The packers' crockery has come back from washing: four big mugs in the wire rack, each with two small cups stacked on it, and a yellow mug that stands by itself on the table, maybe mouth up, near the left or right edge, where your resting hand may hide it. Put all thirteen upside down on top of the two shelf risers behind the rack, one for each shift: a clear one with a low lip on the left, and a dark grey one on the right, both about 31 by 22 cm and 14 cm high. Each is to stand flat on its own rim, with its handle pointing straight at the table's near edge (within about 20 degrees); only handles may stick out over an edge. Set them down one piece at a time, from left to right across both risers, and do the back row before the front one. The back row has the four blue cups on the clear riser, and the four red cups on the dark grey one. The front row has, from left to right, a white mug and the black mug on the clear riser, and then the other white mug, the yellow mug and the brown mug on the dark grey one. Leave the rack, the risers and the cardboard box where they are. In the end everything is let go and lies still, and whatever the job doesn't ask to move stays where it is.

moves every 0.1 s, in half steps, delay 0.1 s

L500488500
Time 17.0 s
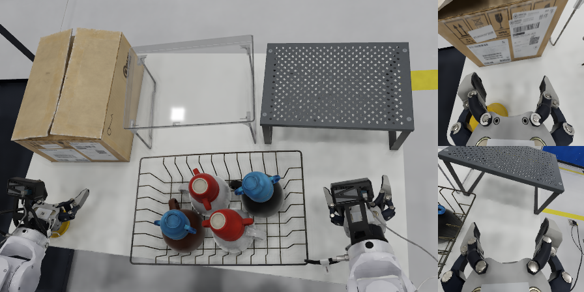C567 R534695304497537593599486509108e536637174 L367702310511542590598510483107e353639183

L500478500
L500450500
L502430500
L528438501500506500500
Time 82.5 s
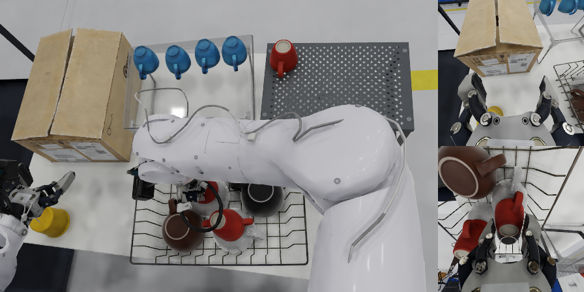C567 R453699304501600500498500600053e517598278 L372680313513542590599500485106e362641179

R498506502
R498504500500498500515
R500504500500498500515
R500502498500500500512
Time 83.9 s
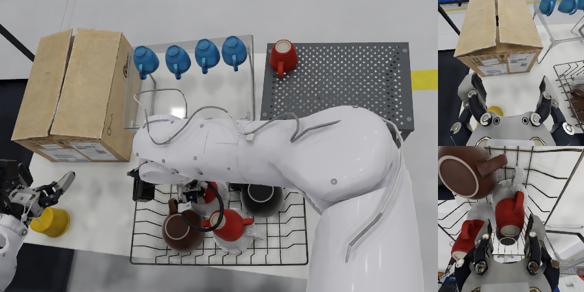C567 R453700304503600500497500600066e514598278 L372680313513542590599500485106e362641179

R500500500501500468500
R502500500500498452500
R494502498498498448500
R496504500498498448500
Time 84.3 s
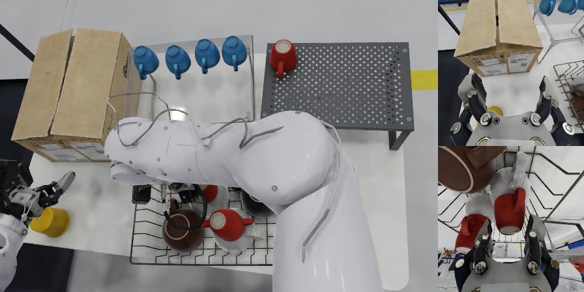C567 R455700304533595499497502600066e499600277 L372680313513542590599500485106e362641179

R496508500500498462500
R494510496501500478500e425512471
R500508498500502490465e461498486
R500500508502500496465
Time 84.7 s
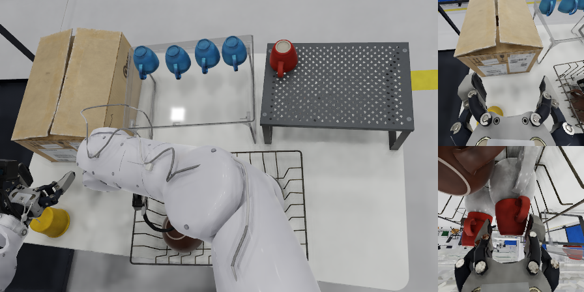C567 R454701303550587499497503600056e482604273 L372680313513542590599500485106e362641179

R500498504500500500475
R500498502500500500476
R502500502500500500476
hold
R502492502
R502486502
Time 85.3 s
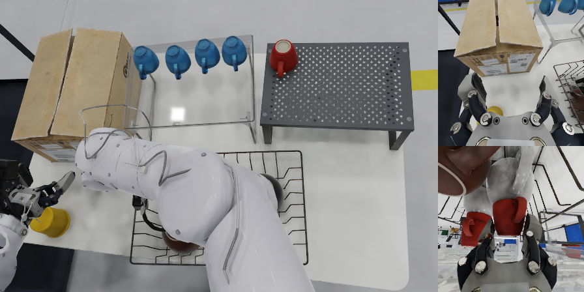C567 R454701304550587499497503600055e481603273 L372680313513542590599500485106e362641179

R500472502
R500460502
R500466504e501456512
R502476504e494460508
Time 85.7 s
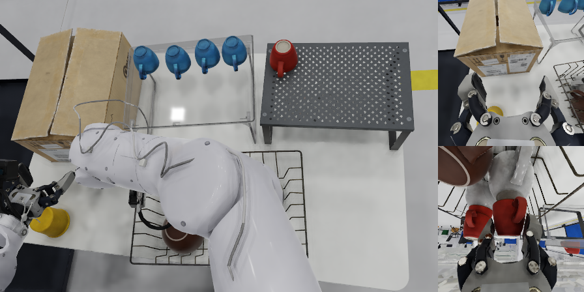C567 R454695303549587497499504600055e483599274 L372680313513542590599500485106e362641179

R502486508
R500494504
hold
hold
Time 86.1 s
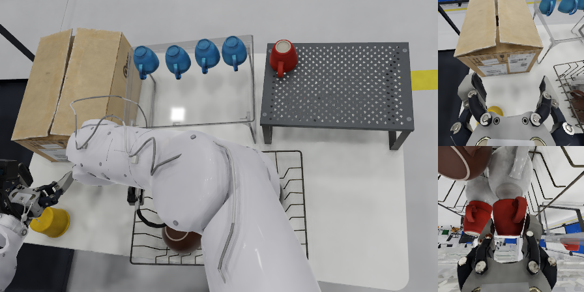C567 R455693304550586499498503600055e483594275 L372680313513542590599500485106e362641179

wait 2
R504488506502496500490
R511478512502492500490
R536434540502474500490
R557396566500458500490
R576374589504450500490e573360517
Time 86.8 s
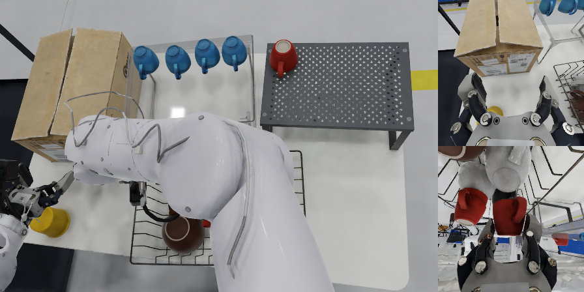C567 R461682310550586507479504598055e490584278 L372680313513542590599500485106e362641179

R580374592504446502490e578358500
R595380602506440498490
R599392604506438500490
R584432582502448500490
